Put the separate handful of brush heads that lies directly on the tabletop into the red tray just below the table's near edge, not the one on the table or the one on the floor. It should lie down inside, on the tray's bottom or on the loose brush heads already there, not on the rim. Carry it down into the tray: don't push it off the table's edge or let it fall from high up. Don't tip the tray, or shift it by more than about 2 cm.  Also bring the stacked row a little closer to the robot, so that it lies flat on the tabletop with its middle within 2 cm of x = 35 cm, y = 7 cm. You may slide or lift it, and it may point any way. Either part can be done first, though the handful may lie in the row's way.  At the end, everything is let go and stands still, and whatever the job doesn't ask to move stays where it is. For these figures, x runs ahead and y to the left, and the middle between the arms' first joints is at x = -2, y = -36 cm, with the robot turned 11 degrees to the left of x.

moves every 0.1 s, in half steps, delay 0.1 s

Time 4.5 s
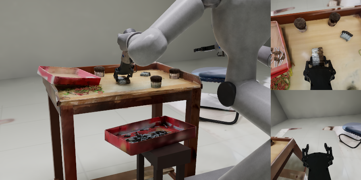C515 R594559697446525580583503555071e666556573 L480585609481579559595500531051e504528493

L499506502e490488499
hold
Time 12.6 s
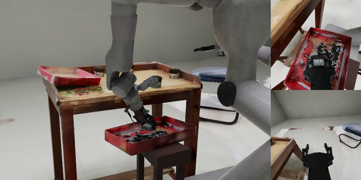C515 R594559697446525580583503555071e666556573 L511618534537579550580500440045e490489490

L503518500
L501508498
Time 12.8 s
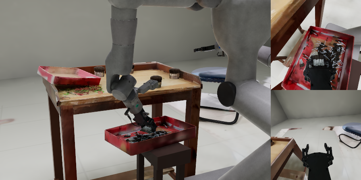C515 R594559697446525580583503555071e666556573 L511620534537579550580500440045e490491490

hold
hold
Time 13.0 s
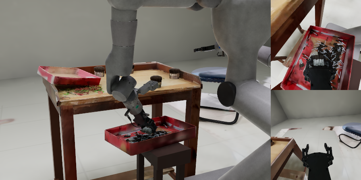C515 R594559697446525580583503555071e666556573 L511621534537579550580500440045e490491491

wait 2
L501504498
L501508498
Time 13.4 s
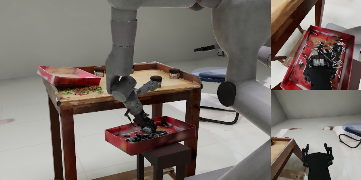C515 R594559697446525580583503555071e666556573 L511621533537579550580500440045e490491491

L500510500
L500508500
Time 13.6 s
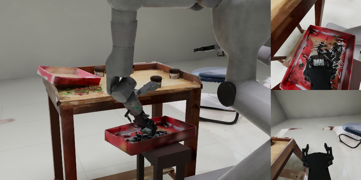C515 R594559697446525580583503555071e666556573 L511622533537579550580500440045e490492491

L502508501
L502508501
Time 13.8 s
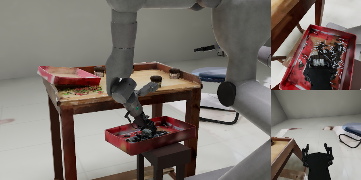C515 R594559697446525580583503555071e666556573 L511623533537579550580500440045e490493491

L500510500
L500510500
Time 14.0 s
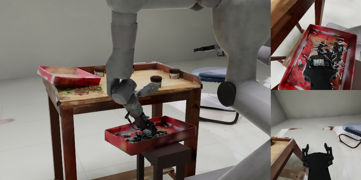C515 R594559697446525580583503555071e666556573 L511623534537578550580500440045e490494491

L500500500
L500500500
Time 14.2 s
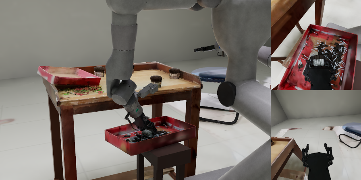C515 R594559697446525580583503555071e666556573 L512624534537578550580500440045e490494491

hold
hold
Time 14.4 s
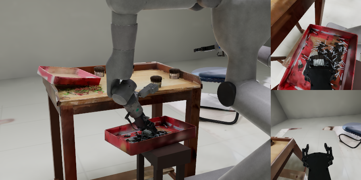C515 R594559697446525580583503555071e666556573 L511624534537578550580500440045e490494491

hold
L500500500500500500526
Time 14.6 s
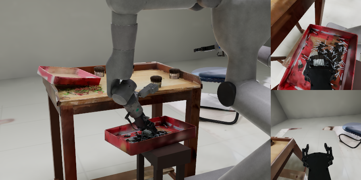C515 R594559697446525580583503555071e666556573 L511624534537578550580500440045e490494491

L500500500500500500526
L500500500500500500523
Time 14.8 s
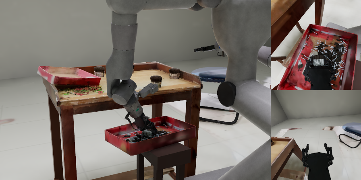C515 R594559697446525580583503555071e666556573 L511624534537579550580500440055e490494491

L500500500501500498507
hold
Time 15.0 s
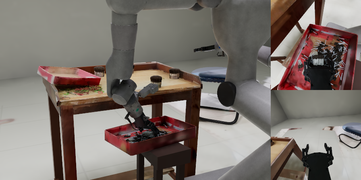C515 R594559697446525580583503555071e666556573 L511624534537578550580500440069e490494491

hold
hold
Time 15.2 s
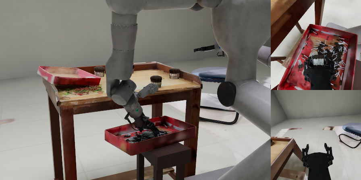C515 R594559697446525580583503555071e666556573 L511624534537578550580500440070e490494491

hold
L498484499
L495470496
L486438485
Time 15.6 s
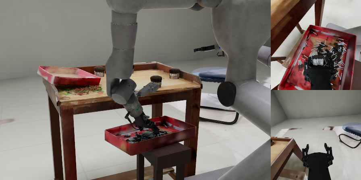C515 R594559697446525580583503555071e666556573 L511622534537578550580500440070e490492491

L483414477
L473408466
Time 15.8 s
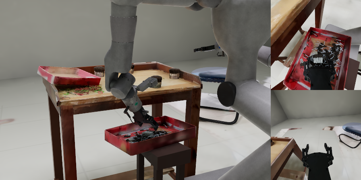C515 R594559697446525580583503555071e666556573 L509612532537578551580500440070e490483490

L473410461
L478436468
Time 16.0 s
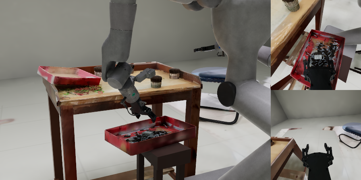C515 R594559697446525580583503555071e666556573 L508605529537578551580500440070e491477490

L486460477
L495482488
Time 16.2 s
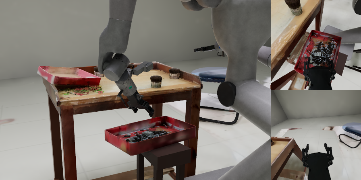C515 R594559697446525580583503555071e666556573 L505599526537578551580500440070e492471490

L497494495
hold
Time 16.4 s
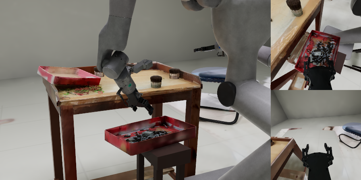C515 R594559697446525580583503555071e666556573 L505598525537578550580500440070e492469490

hold
hold
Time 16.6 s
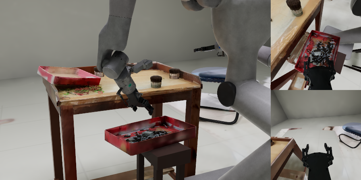C515 R594559697446525580583503555071e666556573 L505598525537578550580500440070e492469490

hold
hold
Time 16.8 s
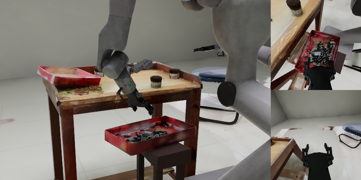C515 R594559697446525580583503555071e666556573 L505598525537578550580500440070e492469490

hold
hold
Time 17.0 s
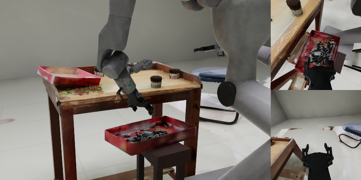C515 R594559697446525580583503555071e666556573 L505597525537578550580500440070e492469490

hold
hold
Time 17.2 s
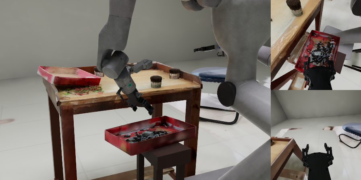C515 R594559697446525580583503555071e666556573 L505597525537578550580500440070e492469490

hold
hold
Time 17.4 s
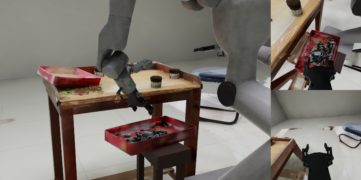C515 R594559697446525580583503555071e666556573 L505597525537578550580500440070e492469490

hold
hold
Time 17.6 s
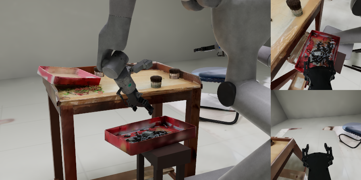C515 R594559697446525580583503555071e666556573 L505597525537578550580500440070e492469490

done
